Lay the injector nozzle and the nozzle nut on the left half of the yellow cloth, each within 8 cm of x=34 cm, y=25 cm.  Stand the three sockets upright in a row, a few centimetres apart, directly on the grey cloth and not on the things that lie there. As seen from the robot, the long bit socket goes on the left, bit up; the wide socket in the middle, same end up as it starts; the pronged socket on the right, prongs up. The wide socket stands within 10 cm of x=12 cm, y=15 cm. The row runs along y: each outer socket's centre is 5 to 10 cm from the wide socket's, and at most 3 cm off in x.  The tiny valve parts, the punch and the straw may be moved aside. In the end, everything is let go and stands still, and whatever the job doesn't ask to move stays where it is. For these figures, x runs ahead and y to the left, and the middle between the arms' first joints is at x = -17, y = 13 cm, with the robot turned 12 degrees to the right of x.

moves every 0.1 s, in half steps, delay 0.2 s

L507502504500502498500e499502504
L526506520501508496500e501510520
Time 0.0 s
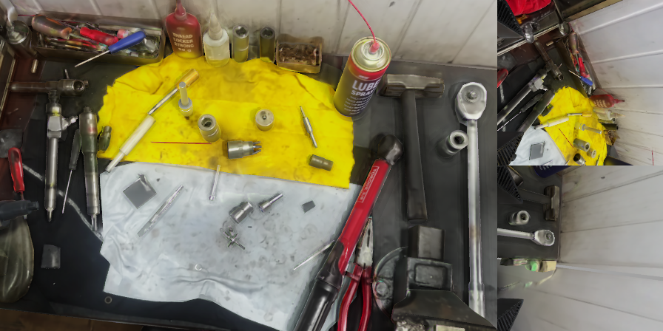C573 R604668304505558581600498496103e566658188 L402670310550560562577501436104e404649195

L554512540503514489500e500522541
L583514559504522484500e501528562
L611514571506530484500e502532580
L631510578507536486500e504532598
L648508578505542486500e506528610
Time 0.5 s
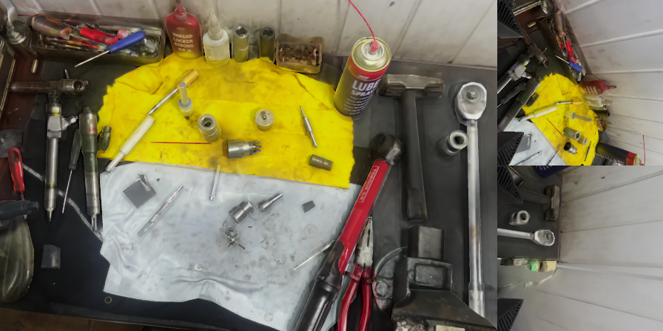C573 R604668304505558581600498496103e566658188 L415673319562554556569496427104e404653205

L658502575506546490500e506520620
L657500565505548497500e509512626
L650498554505550503500e509500626
L637500543506548509500e508490622
L616504534506544515500e508482613
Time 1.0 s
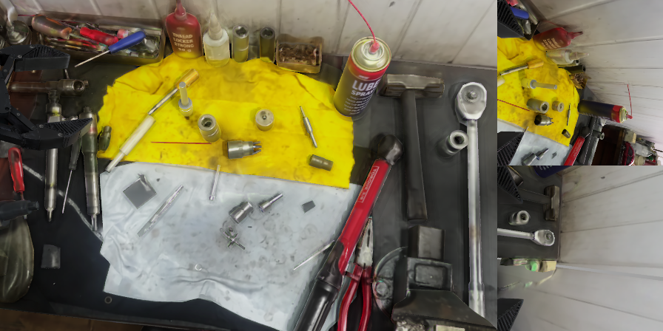C573 R604668304505558581600498496103e566658188 L453677335583548528535494407104e406658232

L593510526505540519500e506474604
L570512523505536521500e505470594
L544514520504530522500e504468580
L527512516503522520500e502470564
L514508515504516515500e501476545
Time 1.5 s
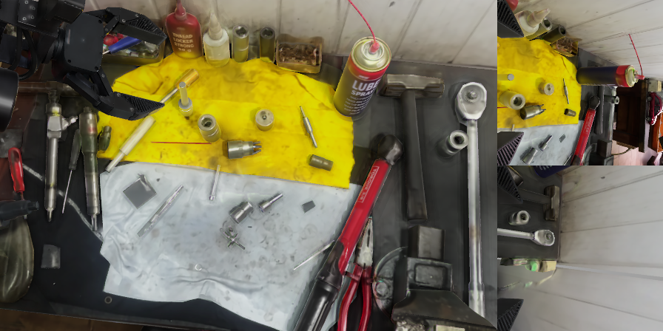C573 R604668304505558581600498496103e566658188 L478681340580559499500499400104e408654257

L504506509502510510500e501486527
L500502506e501494510
hold
hold
hold
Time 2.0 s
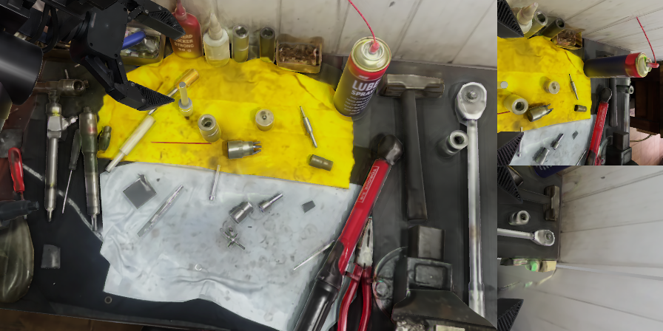C573 R604668304505558581600498496103e566658188 L481682343574567492490500401104e408650266

hold
L494510500500500500460
L489522499500500500460
L493530498500500500460
L497532497500500500460e485496498
L501532496498500500472e485494500
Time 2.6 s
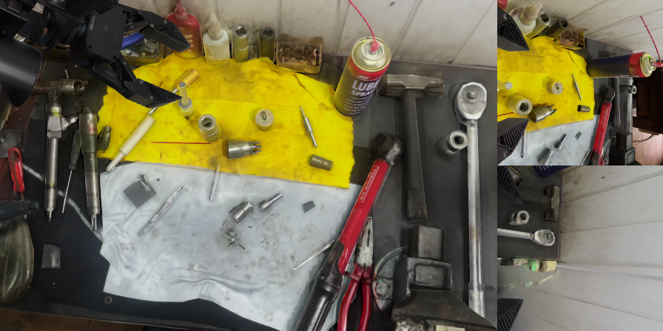C573 R604668304505558581600498496103e566658188 L479685343574567492489500401073e408650265

L495534497499500502483
L500530498500500500494
L500530498
L503532495
L503524495
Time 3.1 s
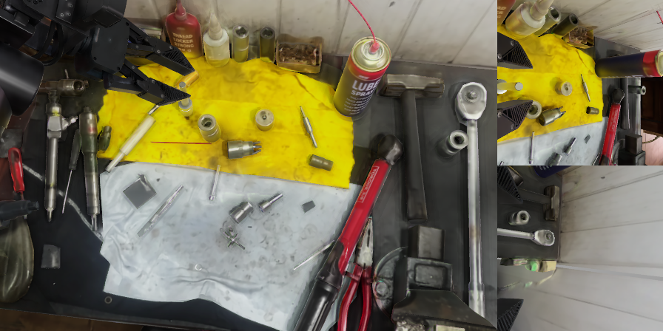C573 R604668304505558581600498496103e566658188 L479692343574567493489501401039e407649265

L503516495
L501512498
L501508498498500499461
L501504498498500499461
L504500499500500500473
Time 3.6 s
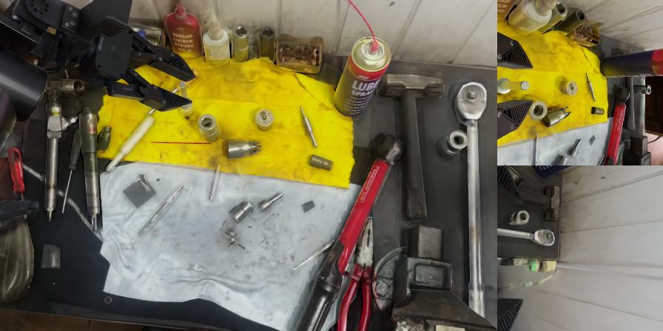C573 R604668304505558581600498496103e566658188 L479697343574567492489500401033e407650265

L504498501500500500490
L504498501500500498490
L502498500500500498490
L502486500
L502476500
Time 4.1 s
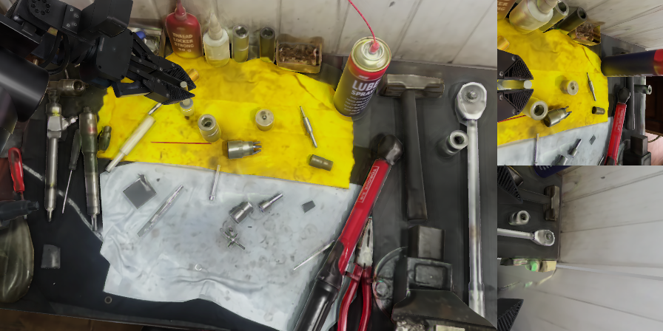C573 R604668304505558581600498496103e566658188 L479697342574567492489500401011e407650265

L500478500
L497476503
L496474501e483490504
L499470502e481488505
L497470503
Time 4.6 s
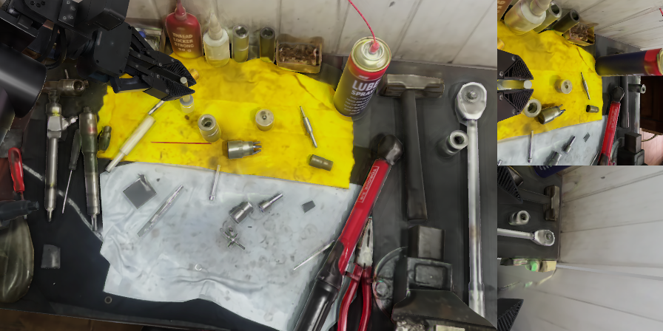C573 R604668304505558581600498496103e566658188 L480693342574567491489499401011e407650265

L499468502
L499480502
L499478502
L498474500
L499468502
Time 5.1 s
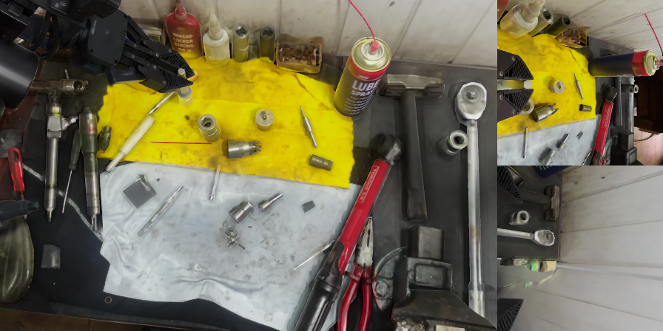C573 R604668304505558581600498496103e566658188 L480686342574567491489499401011e404648266

L497468503e481486507
L499466502e480484509
L495480503
L499492502
hold
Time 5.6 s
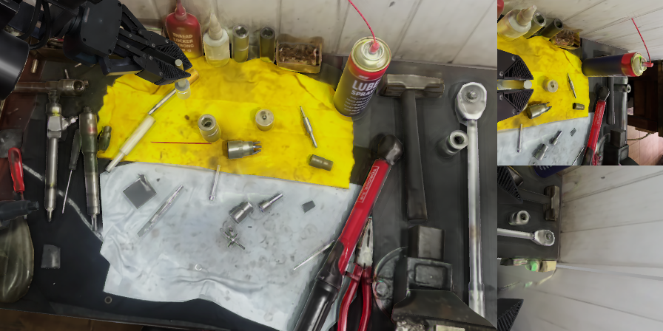C573 R604668304505558581600498496103e566658188 L479679342574566491489499401011e402646267

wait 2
L495510479503506503490e485498489
L484536420506526509490e452492465
L474566335507550511490e416480437
L467578265502564510490e395462422
L461568227493570506490e396446423
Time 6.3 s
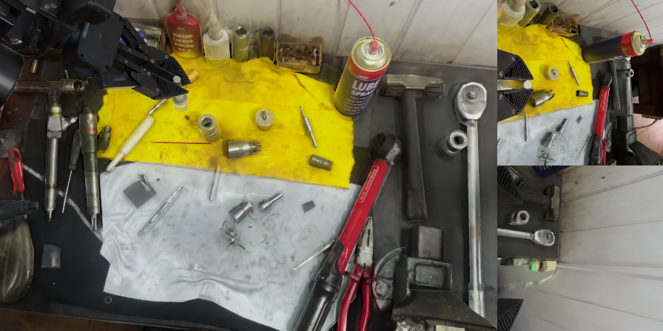C573 R604668304505558581600498496103e566658188 L479680336572568488481503402011e398644265

L461542244485562500490e415442443
L469518324487540497490e448456466
L482508422492516500490e478480485
L493504479
L499502496
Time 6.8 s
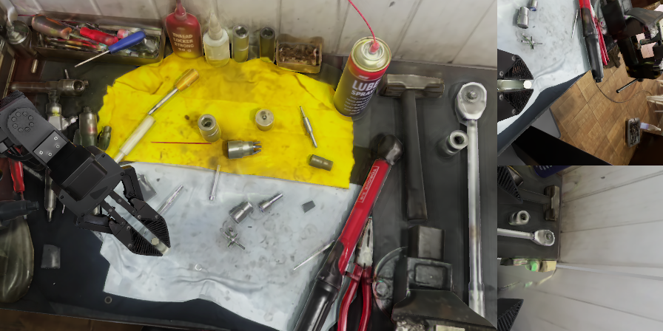C573 R604668304505558581600498496103e566658188 L472691279556567451434501425011e376633250

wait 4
L500512498
L500524498
L500530500
L502520501
L503512503
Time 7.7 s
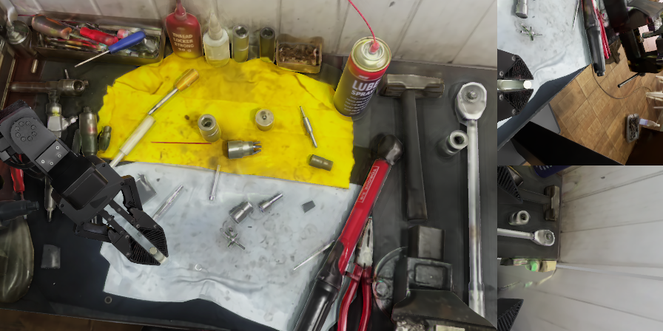C573 R604668304505558581600498496103e566658188 L471694277555567450433499426011e376634250

L501506504502500500516
L501502504502500500516
L501500504502500500513
L501500504502500500505
hold
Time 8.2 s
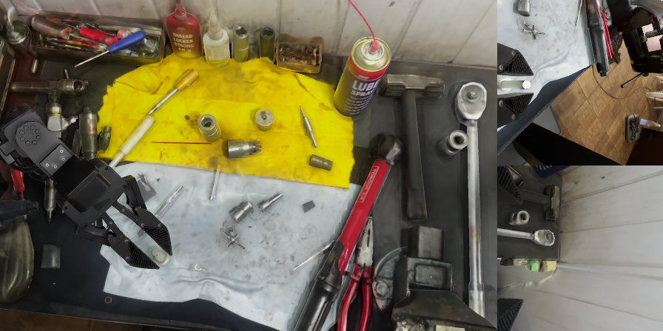C573 R604668304505558581600498496103e566658188 L471696277555567450433500426023e377635249

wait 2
L500488502
L500476500
L498478499
L497480497498500500528
L497476497498500500528
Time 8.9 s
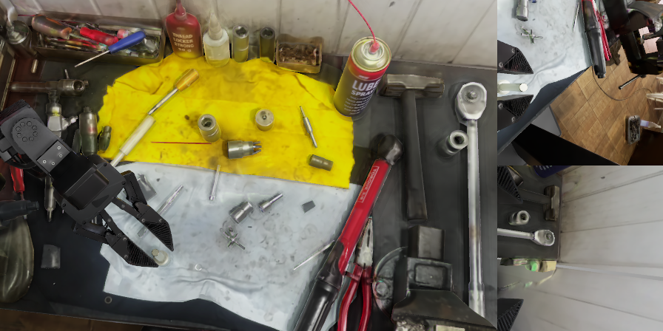C573 R604668304505558581600498496103e566658188 L472694278556567451433501426025e376634250

L497472497500500502521
L497472497500500502507
L499476496
L498476499
L497474497
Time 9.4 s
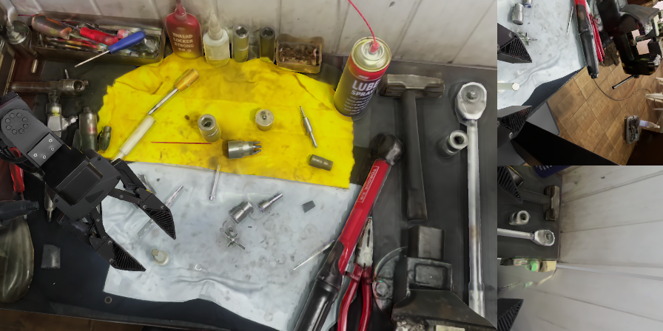C573 R604668304505558581600498496103e566658188 L472687278556567451433501425053e374631250

L497472497
L497472497
L497476497
L497490497
L497498497
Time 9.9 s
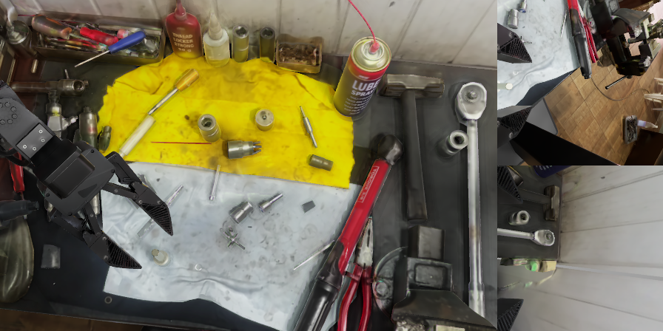C573 R604668304505558581600498496103e566658188 L472681278556567451434501425053e373628251

hold
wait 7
L502504508e505506505
L506514531500494500500e513514511
L514528564502488501500e526526522
L523536589505486503500e538532536
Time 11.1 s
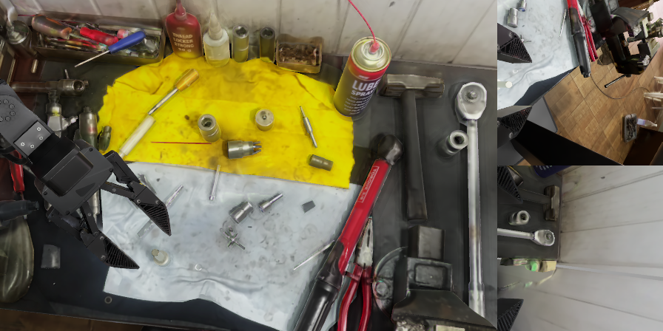C573 R604668304505558581600498496103e566658188 L471680278555567451434500425053e373628252

L532540607505484503500e550534549
L539542620505484505500e561530561
L544538623508486506500e567524569
L548530622510490508500e573514574
L547524618511492510500e573502576
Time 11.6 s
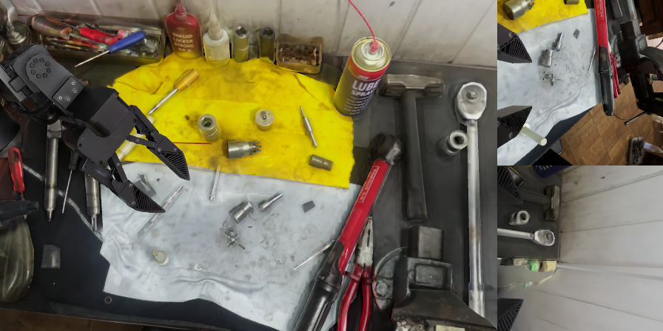C573 R604668304505558581600498496103e566658188 L477692302558571460444498417053e384635263

L544514608511494512500e570492573
L536506594511496512500e562484565
L529498573509498510500e548484550
L516496547506498507500e531488531
L510494522e514494513
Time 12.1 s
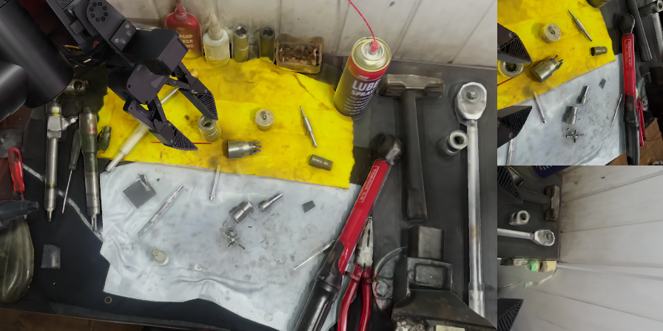C573 R604668304505558581600498496103e566658188 L486698327552579469449499414053e399635278

L504498507
hold
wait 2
L502512501
L502524501
L500530498
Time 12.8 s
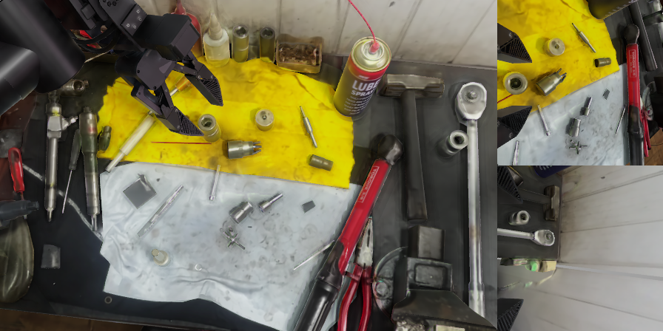C573 R604668304505558581600498496103e566658188 L487698331551581470450500413053e403634282

L499532496
L499534496
L501532496
L499532496
L500528498
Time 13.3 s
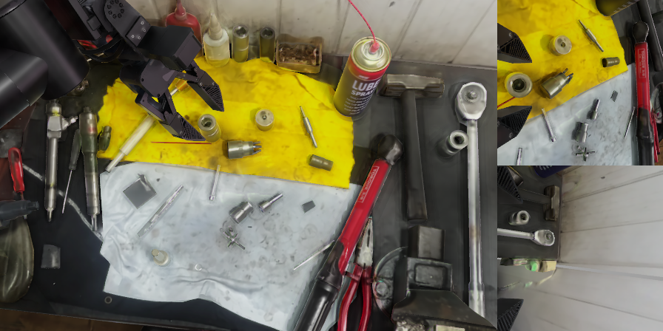C573 R604668304505558581600498496103e566658188 L487705331551581471450500413053e405635281

L500520498
L501514498
L501508498500500500467
L500504498500500500467
L500502498500500500475
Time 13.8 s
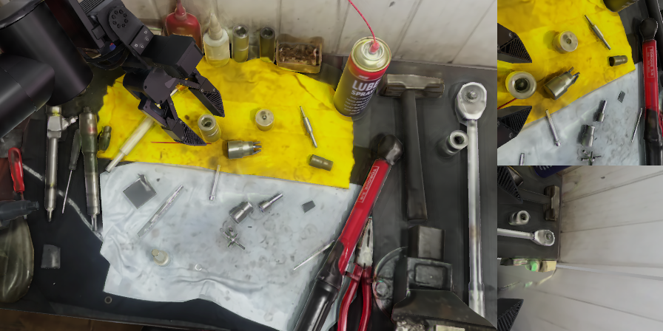C573 R604668304505558581600498496103e566658188 L487709331551581471450500413053e407637281

L500504498500500500489
L500502498500500500489
L500502498500500500489
L500490498
L498478499
L499476502
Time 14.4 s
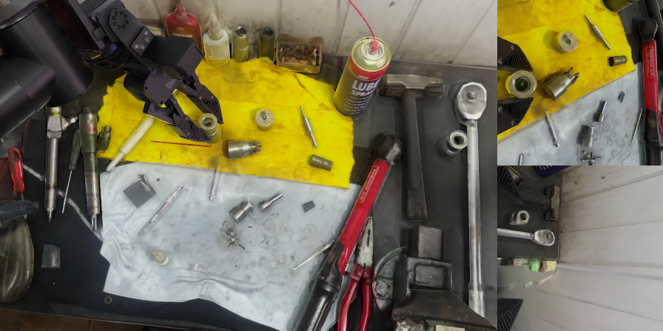C573 R604668304505558581600498496103e566658188 L487710331551581471450500413031e407637281

L501474504
L502468501
L503462503
L501462506
L501462506
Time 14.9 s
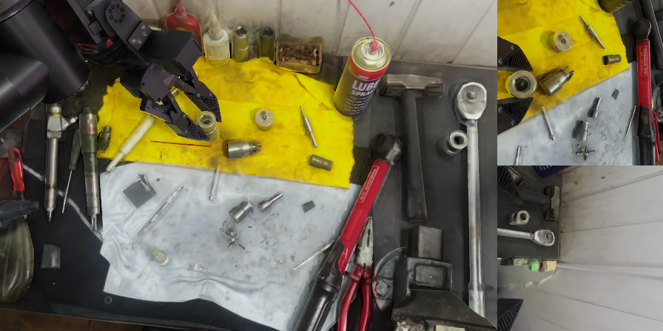C573 R604668304505558581600498496103e566658188 L487704330551581470450499413031e404635281

L501462506
L501476506
L501486506
L501492504
L501492504
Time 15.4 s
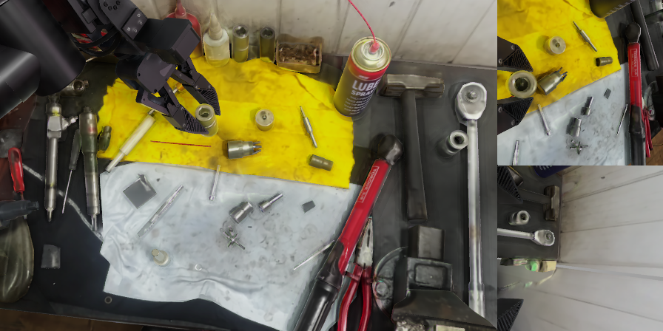C573 R604668304505558581600498496103e566658188 L487699330551581471450500413031e402634281

L503492503
L503492503
L501494504
hold
hold
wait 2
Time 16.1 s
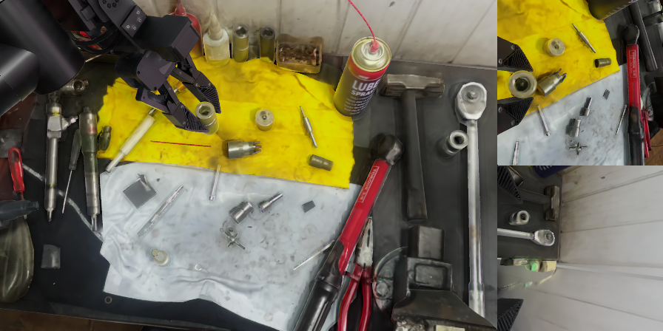C573 R604668304505558581600498496103e566658188 L487698331551581471450500413031e402633282

L506500492500506500490e503498503
L520500472502518500490e508496508
L539498444504532499490e512492514
L551498417506546499490e518486520
L549498394506556499490e521482526
L536502381504562499490e522478528
L520506375504566501490e524474529
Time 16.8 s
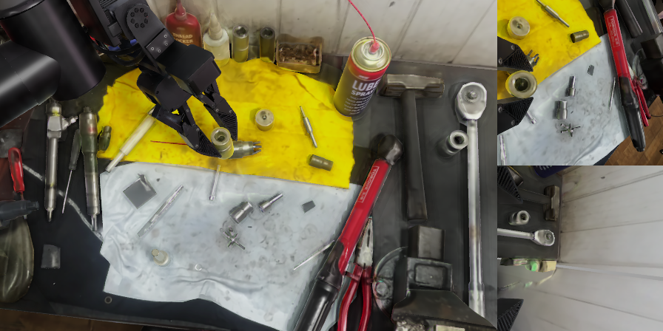C573 R604668304505558581600498496103e566658188 L493697320544581463433503426031e404632284

L497508377503566503490e522472529
L478508384499562502490e519472526
L464510400497554505490e516472523
L456510418497546505490e513476519
L462506440497534503490e510480514
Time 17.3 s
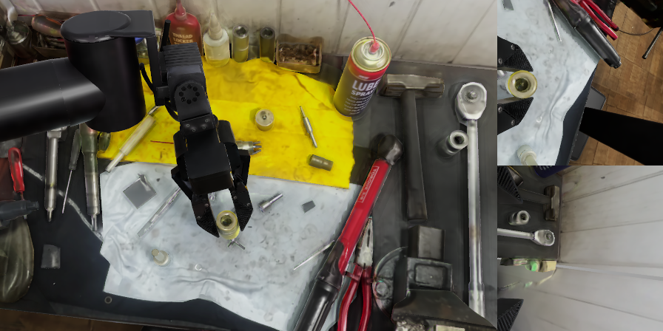C573 R604668304505558581600498496103e566658188 L494700286514582444402503479031e409625291

L475502465499520502490e506488509
L491500488500508502490e505494505
hold
hold
hold
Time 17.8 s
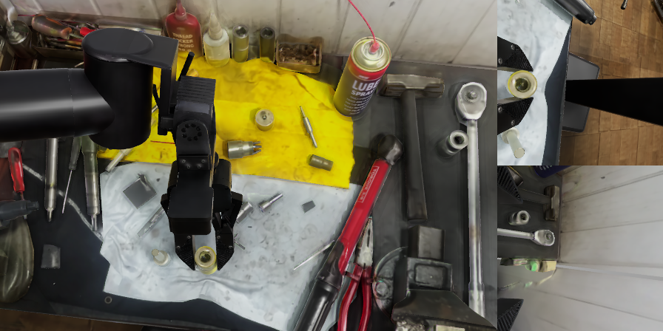C573 R604668304505558581600498496103e566658188 L487700276500581442400500500031e411621293

L501502496
hold
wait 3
L502512500
L502524500
L500530500
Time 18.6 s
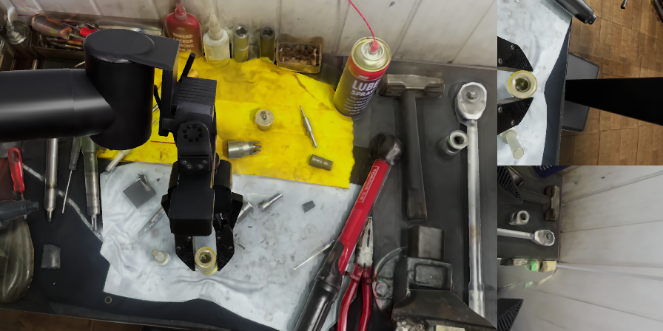C573 R604668304505558581600498496103e566658188 L487701275500581442400500500031e411621294

L498530500
L500530500
L500524498
L500516498
L500512500
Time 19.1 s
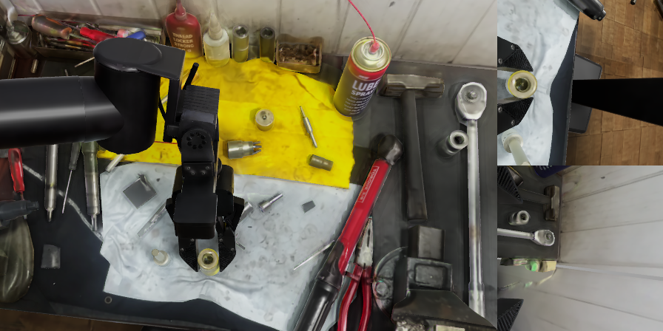C573 R604668304505558581600498496103e566658188 L488708276500581442400500500031e414624293

L500506500498500500516
L498502500498500500516
L498502500500500500513
L498502500500500500505
hold
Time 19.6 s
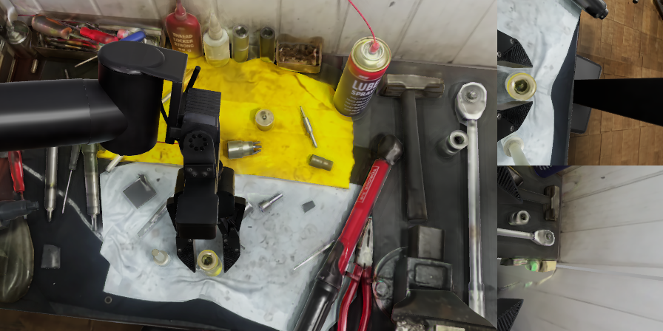C573 R604668304505558581600498496103e566658188 L488709275500581441400500500043e415625293

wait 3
L498488500
L500476500
L500478502
L501476504
L500472502
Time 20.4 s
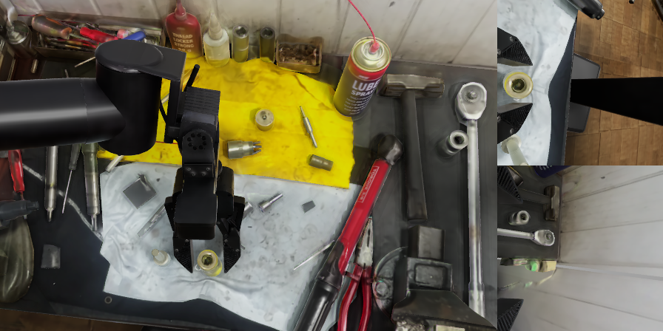C573 R604668304505558581600498496103e566658188 L488707275500581441400500500046e414624293

L501468504
L501468504
L501468504
L501468504
L501480504
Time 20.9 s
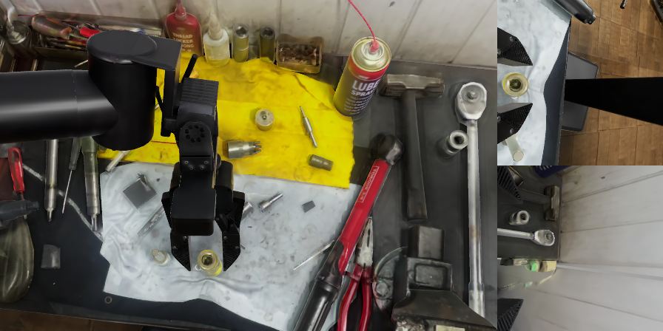C573 R604668304505558581600498496103e566658188 L488701275500581441400500500046e412622294

L501480504502500500488
L499474502500500500488
L501468504500500500491
L501468504
L500478502
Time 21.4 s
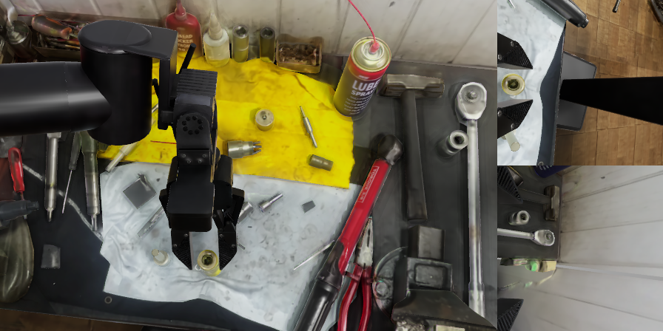C573 R604668304505558581600498496103e566658188 L488695275500581441400500500037e410619294

L500490502e498484507
L500498502e500486506
L499498504
hold
hold
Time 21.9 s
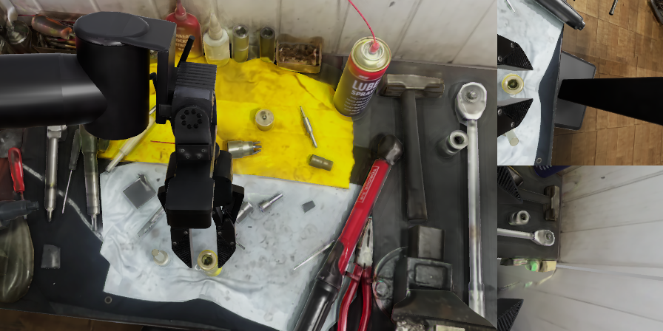C573 R604668304505558581600498496103e566658188 L488691275500581441400500500035e409616295

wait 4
L503502503503502497500e502500500
L514510513510508491500e511504501
L528518528519518487500e526508506
L542526537524526481500e541514508
L552530540529534478500e551516507
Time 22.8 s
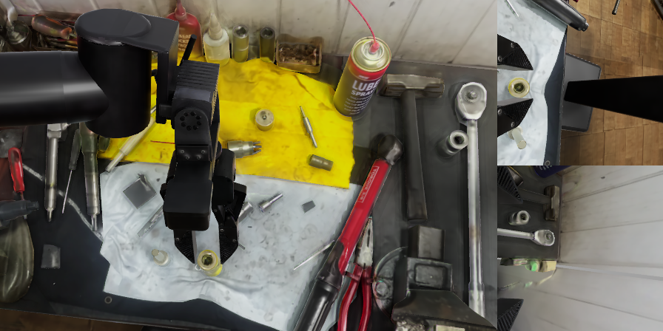C573 R604668304505558581600498496103e566658188 L489692277501583444400503503035e410616296

L555532544534540479500e557518506
L559532545534544479500e563520504
L557532543532548481500e566520502
L549532539532548488500e567518497
L544530534529546491500e567516495
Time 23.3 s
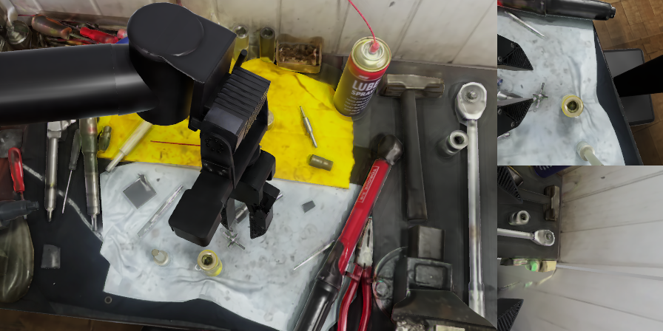C573 R604668304505558581600498496103e566658188 L502701290503596473411515543035e424620297

L536526528524542496500e562516492
L527522526520536499500e556514492
L521518519515532500500e547510492
L512514514511522503500e535506493
L508508506507512502500e521504495
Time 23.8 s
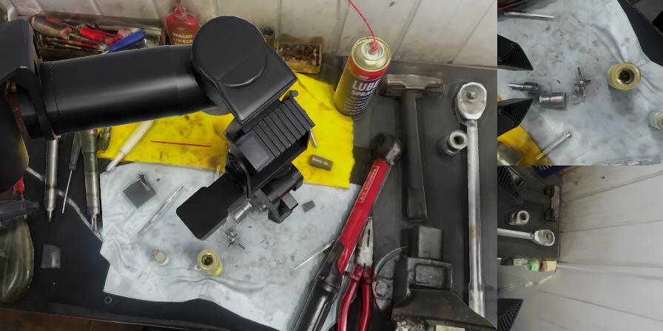C573 R604668304505558581600498496103e566658188 L510708300501600496436504577035e438623296

L504504501e510504498
hold
hold
hold
hold
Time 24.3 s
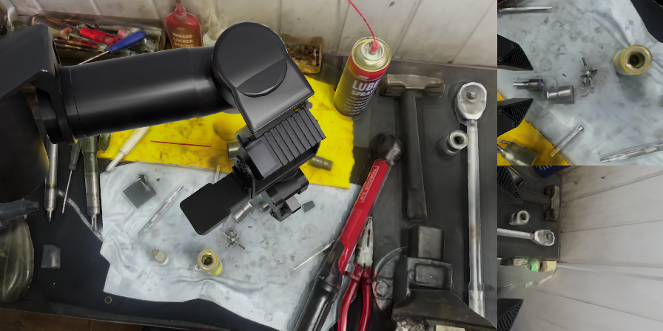C573 R604668304505558581600498496103e566658188 L511709301500600500443500582035e443624295

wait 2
L500514500
L500524500
L500530498498498500500
L501518498
L500510498
L502508500
L500506500500498500471
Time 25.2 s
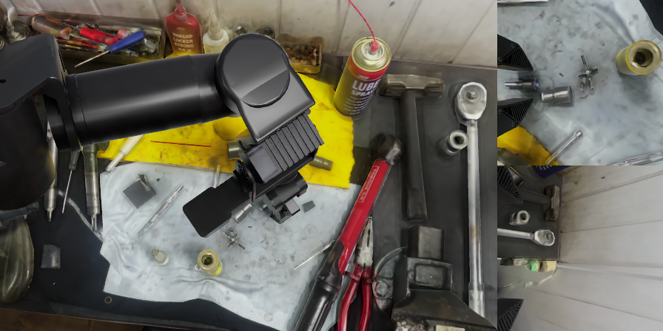C573 R604668304505558581600498496103e566658188 L511714301500600500442500581035e444626294

L500502498500500500471
L500500500500500500480
L500500500500500500493
L500500500500500500493
L500500500500500500493
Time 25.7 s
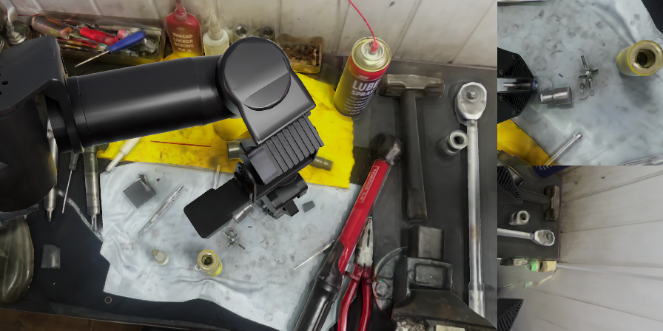C573 R604668304505558581600498496103e566658188 L511715301500600500442500581013e444626294

L500488500
L500476500
L499476504e493482512
L500476506e491480513
L498472507
L500470506
L499470504
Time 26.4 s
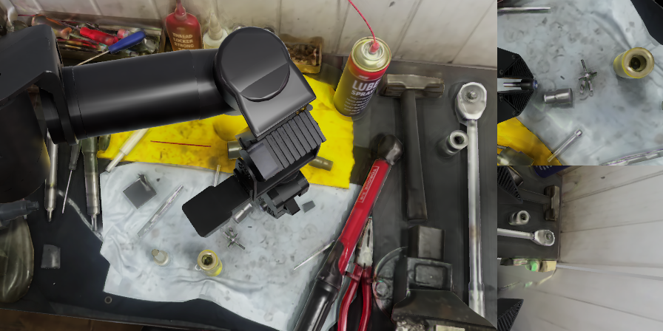C573 R604668304505558581600498496103e566658188 L511710301500600499442501581013e443624295

L499468504
L499480504
L499480504
L499474502
L501470504
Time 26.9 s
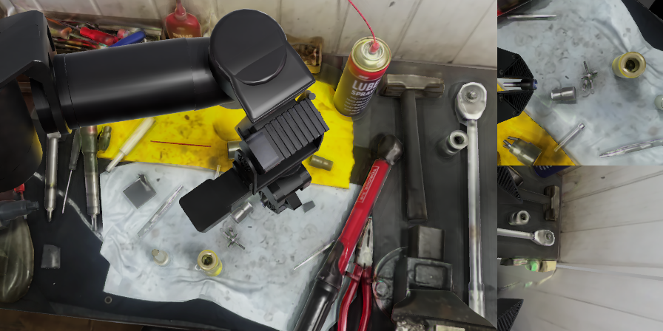C573 R604668304505558581600498496103e566658188 L511704301500600499442501581013e442621297

L499470504
L499470504
L499480504
L499492504
hold
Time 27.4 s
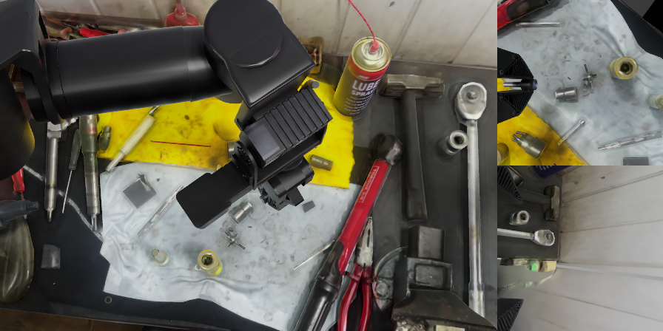C573 R604668304505558581600498496103e566658188 L511697301500600499442501581013e441618298

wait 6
L494506526500484500490e489504499
L476522591500444498490e468512496
L430544662498400499490e440522493
L373562696498378500490e427526488
L341568677499388502490e428524485
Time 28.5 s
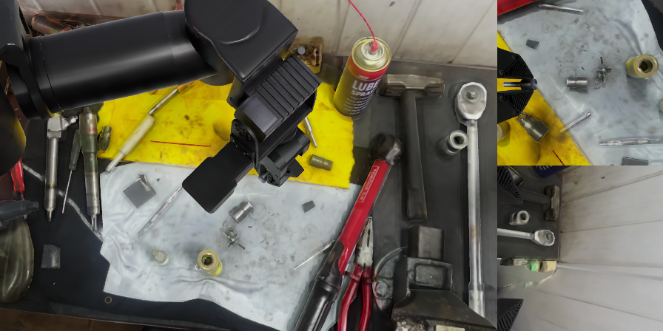C573 R604668304505558581600498496103e566658188 L508699314502600500421501562013e437619298

L369552610499426504490e453516487
L438524541499470502490e480508493
L488508503
hold
hold
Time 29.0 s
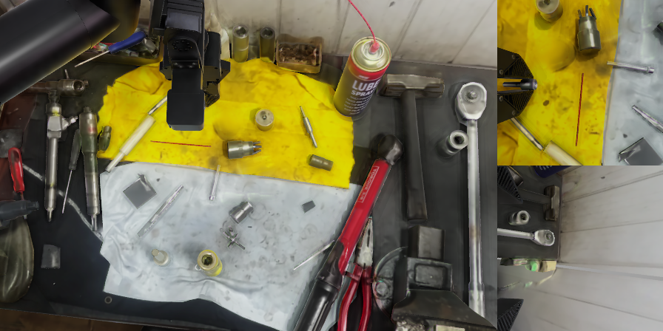C573 R604668304505558581600498496103e566658188 L483709345500600500400500500014e425622296

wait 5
L499508502
L497516503
L498512500
L501512498
L501516498
